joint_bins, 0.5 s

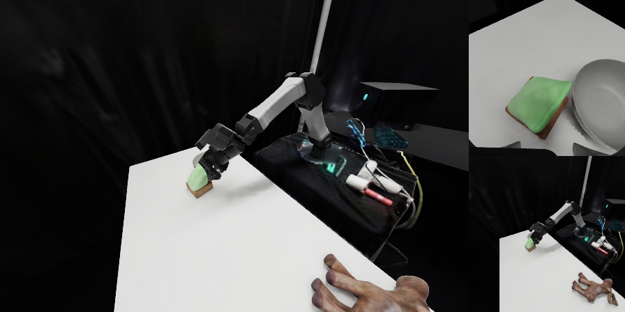R joints -7 127 96 -18 31 25, 528 -137 94, 50 -58 -64, -72 -70 7, 64. Camera 654 280 458, -41 -73 -55, -85 52 -5

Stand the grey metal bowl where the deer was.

110 122 127 109 86 57 190
